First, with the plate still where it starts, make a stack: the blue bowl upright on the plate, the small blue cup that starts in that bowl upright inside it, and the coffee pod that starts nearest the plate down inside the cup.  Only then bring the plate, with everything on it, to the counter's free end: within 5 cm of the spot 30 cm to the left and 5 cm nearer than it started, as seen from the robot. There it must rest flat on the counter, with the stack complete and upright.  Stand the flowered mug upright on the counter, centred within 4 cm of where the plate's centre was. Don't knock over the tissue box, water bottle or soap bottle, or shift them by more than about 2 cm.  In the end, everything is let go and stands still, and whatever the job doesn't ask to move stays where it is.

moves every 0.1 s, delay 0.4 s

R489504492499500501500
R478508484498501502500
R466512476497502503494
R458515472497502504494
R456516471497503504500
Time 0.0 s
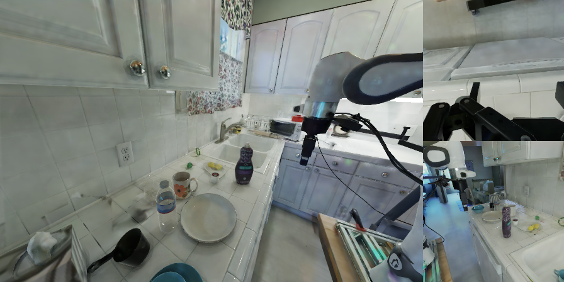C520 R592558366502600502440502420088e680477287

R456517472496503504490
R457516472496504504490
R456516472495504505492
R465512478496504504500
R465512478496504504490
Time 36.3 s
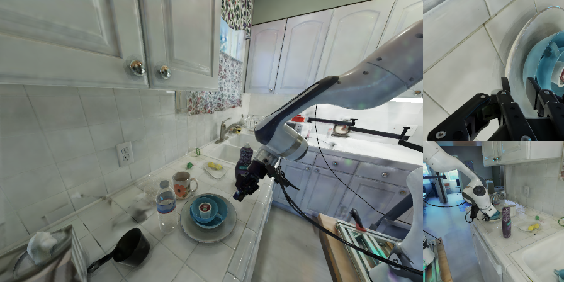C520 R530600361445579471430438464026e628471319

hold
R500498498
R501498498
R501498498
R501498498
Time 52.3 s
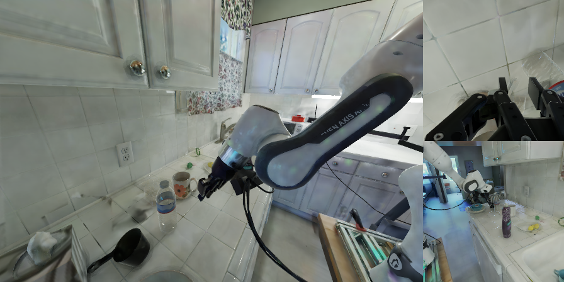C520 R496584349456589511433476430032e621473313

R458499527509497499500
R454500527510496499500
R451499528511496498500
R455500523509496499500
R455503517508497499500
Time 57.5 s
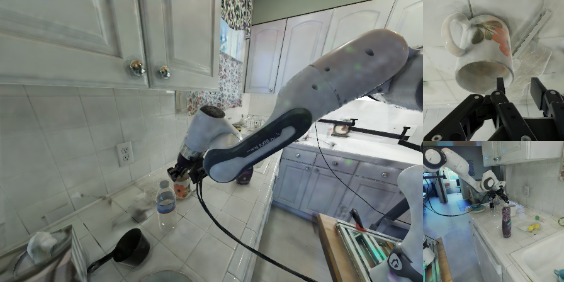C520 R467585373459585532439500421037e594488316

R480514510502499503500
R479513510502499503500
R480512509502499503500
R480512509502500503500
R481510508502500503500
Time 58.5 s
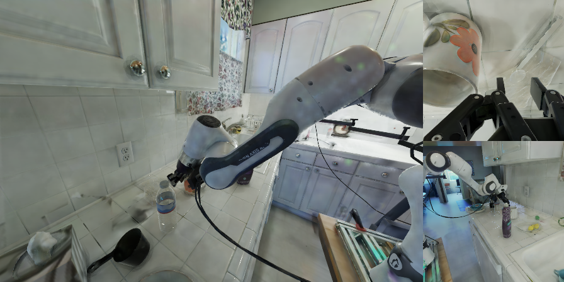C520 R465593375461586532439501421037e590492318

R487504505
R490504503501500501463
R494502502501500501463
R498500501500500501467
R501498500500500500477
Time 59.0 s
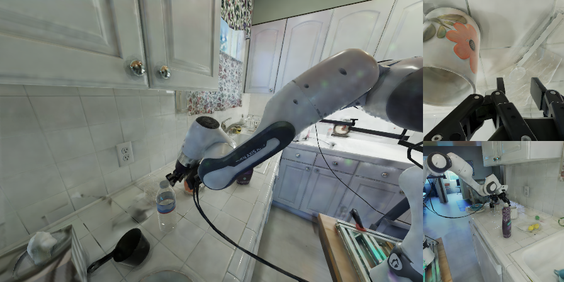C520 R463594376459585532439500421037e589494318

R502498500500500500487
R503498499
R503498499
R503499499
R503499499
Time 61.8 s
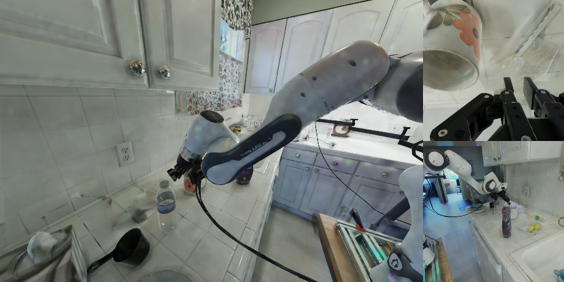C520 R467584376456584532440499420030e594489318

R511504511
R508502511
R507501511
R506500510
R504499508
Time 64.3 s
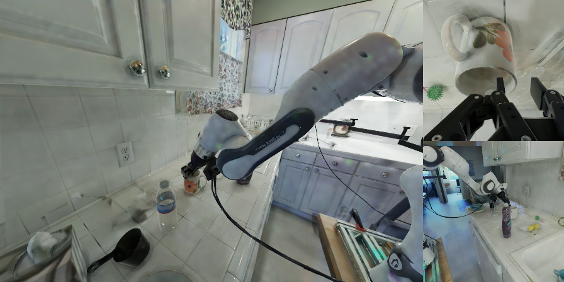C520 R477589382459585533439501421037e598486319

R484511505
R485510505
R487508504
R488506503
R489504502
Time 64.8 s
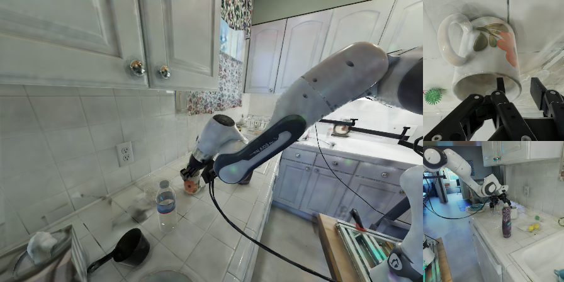C520 R475592384459585533439502421037e596488320

R489503501
R490503501
R490503501
R491504501499500500463
R494503501499500500463
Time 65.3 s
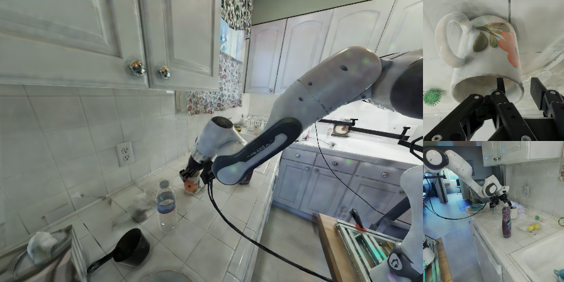C520 R474593385459585533439502421037e594489321

R497502501500500499467
R499501500500500499477
R501499499500500499487
R502499499500500499491
R502499499500500499491
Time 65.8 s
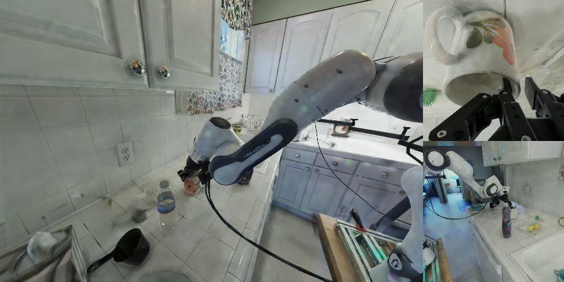C520 R472594385458585533439500421013e593491321

R502499498500500499491
R502499499
R502499499
R502499499
R502499499
R502499499
R502499499
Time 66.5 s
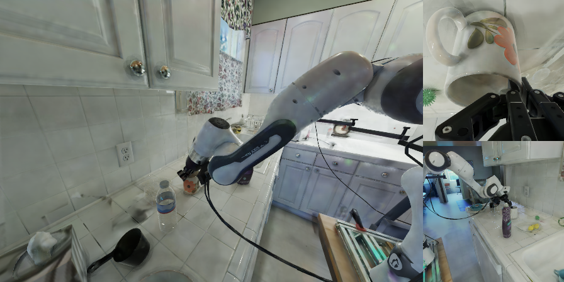C520 R471594385458585533439500421009e592491322

R502499499
R502499499
R502499499
R502499499
R502499499
R502499499
R502499499
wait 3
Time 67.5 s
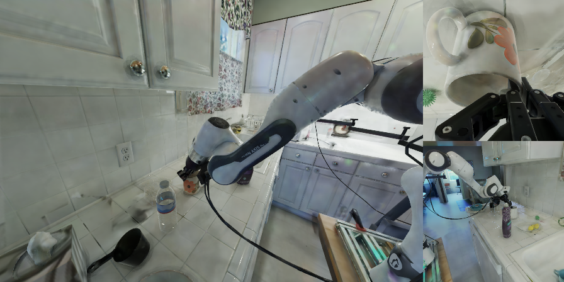C520 R472594385459585532439501421009e593491321

hold
hold
hold
hold
hold
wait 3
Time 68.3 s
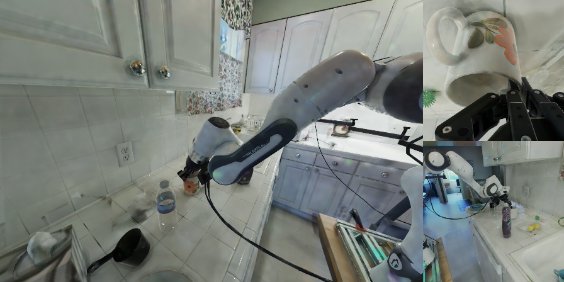C520 R472594385459585532439501420009e593491321

R499491501
R499482500
R504477489
R509474478
R517479465
R522485456
R523490456
R524494456
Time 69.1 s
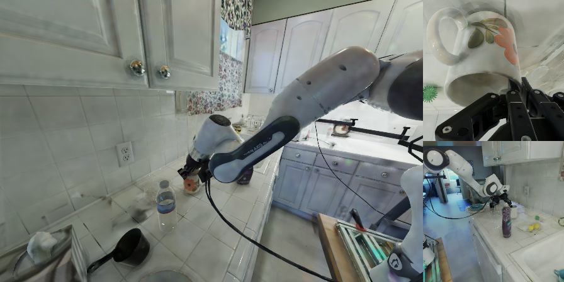C520 R472590384458584533440501420009e595488320

R524495457
R523496458
R523496457
R522497456
R521497457
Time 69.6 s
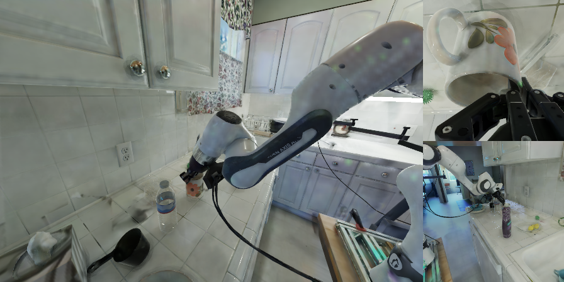C520 R480587368459585533440502420009e603482313

R518499460
R514501466
R510501473
R506500479499501503491
R502498485499500503491
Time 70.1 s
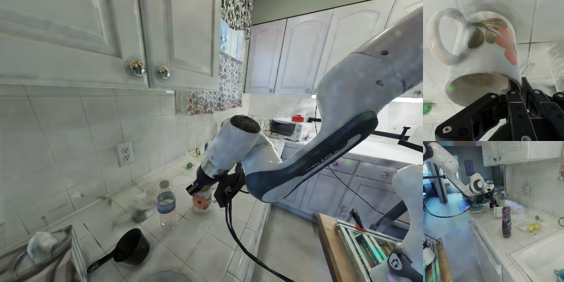C520 R489589352460585533439503421009e610477309

R498499491499500503491
R495500495499500503491
R494501497500500503491
R493502498500499503491
R491504498500499503491
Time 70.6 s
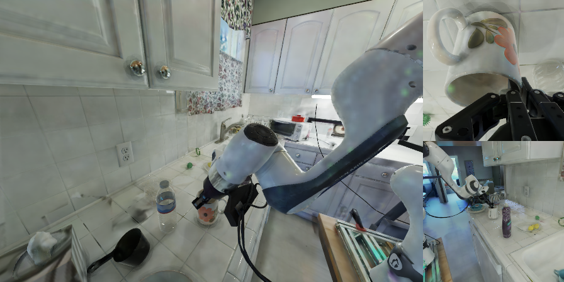C520 R494592344461586533439502421009e613475307

R490505498500499503491
R489504499500500503491
R488502500501500503491
R488502500
R488502500
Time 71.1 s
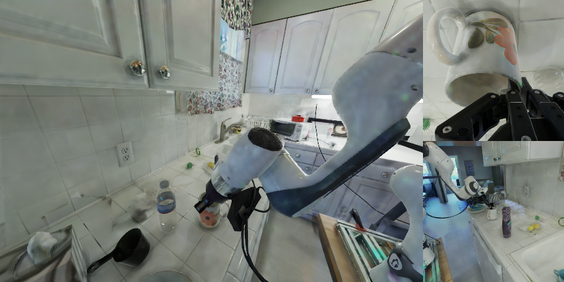C520 R495594343461586532439502421009e613475307

R488502500
R488502500
R489502501
R490502501
R492502502
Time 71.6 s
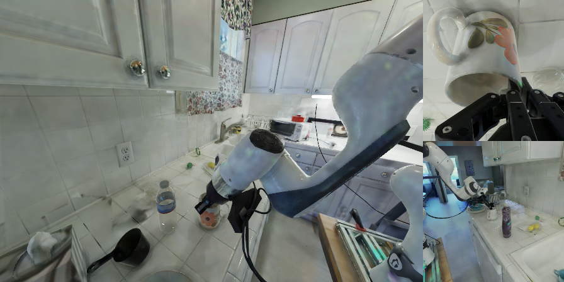C520 R495594343460586533439501421009e613476307

R495502502
R497502501
R499502501
hold
R501502500
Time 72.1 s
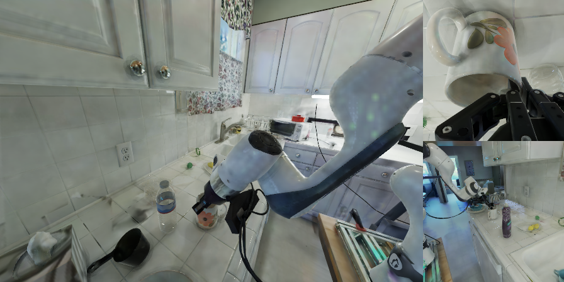C520 R493594343458585533439500421009e612476306

R501502500
R501502500
R501502500500500499522
R501502500500500499523
R501502500500500499522
R501499500499500500513
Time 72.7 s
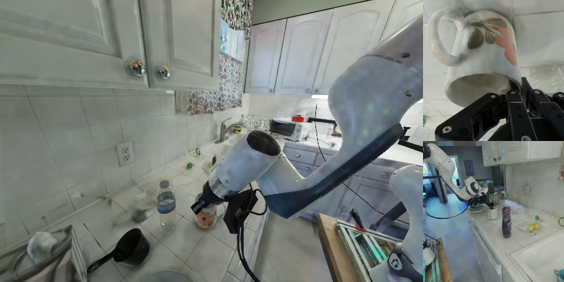C520 R492594343458585533439500421009e611477306

R500495500
R500494499
R500495499
R502496499
R502497499
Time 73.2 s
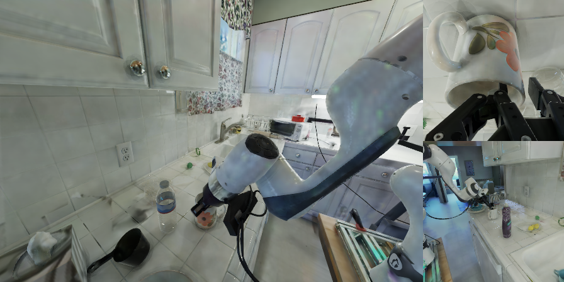C520 R492596343459585533439502421032e610477306

R503497499
R503498499
R503499499
R509490495
R514480490
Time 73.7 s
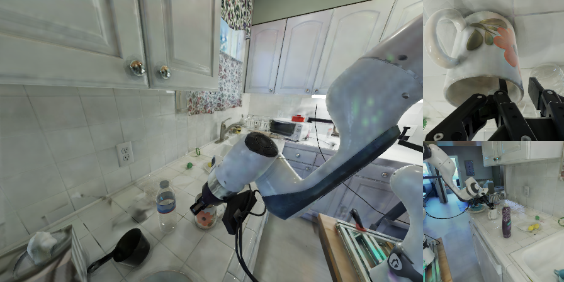C520 R492595343458585533438500421032e610477306

R519463487500500499513
R524450485501500498513
R522437487501500498527
R520429490501500498517
R517448495501500498516
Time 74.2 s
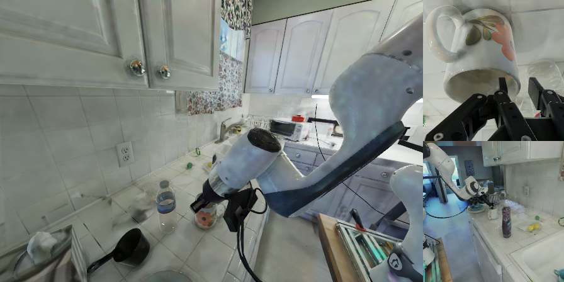C520 R492591342457585532439498421035e615475307

R514471497501500498507
R510493498501501497500
R507506498501501496500
R505509498501501496500
R503507499501501497500
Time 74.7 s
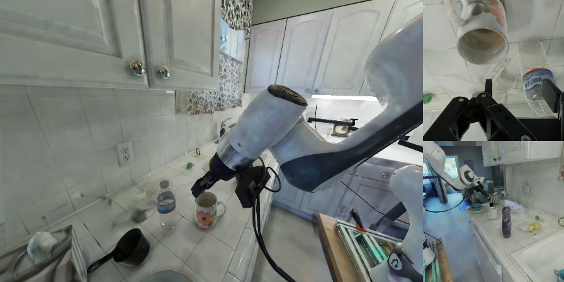C520 R496568339456584532440498420061e630470312

R501505499
R499503501
R498502502
R498501503
R497500503
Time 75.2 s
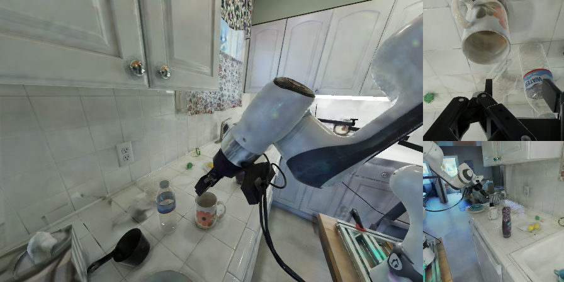C520 R498569338458585532440500420061e633469312

R497499502
R497498501
R497498500
R497498500
hold
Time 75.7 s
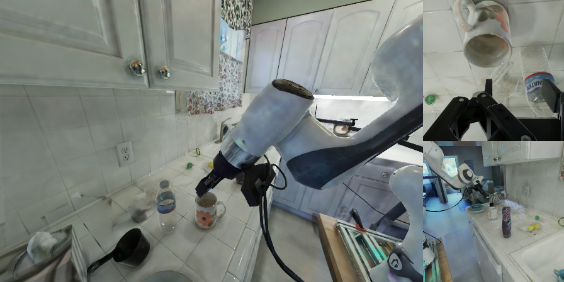C520 R499570339459585532439501420061e633469312

hold
hold
hold
hold
hold
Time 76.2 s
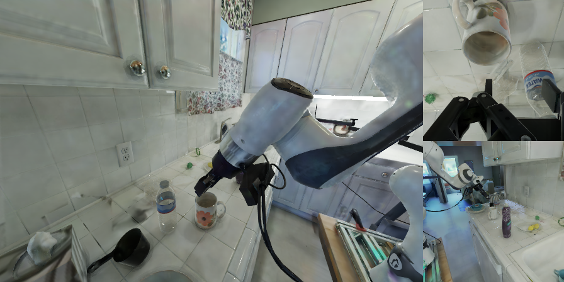C520 R498569339458585533439501421061e632470312

hold
hold
hold
hold
hold
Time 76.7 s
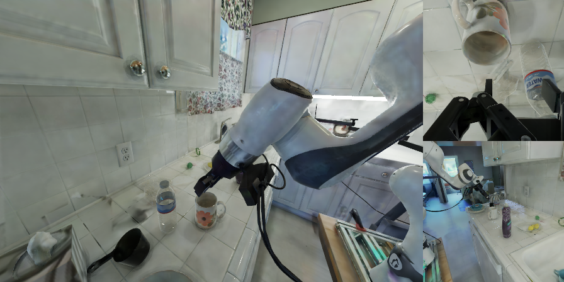C520 R498569339458585533439501421061e632470312

hold
hold
hold
hold
hold
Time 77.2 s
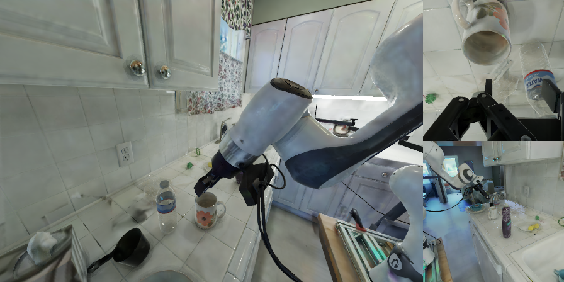C520 R498569339458585533439501421061e632470312

done
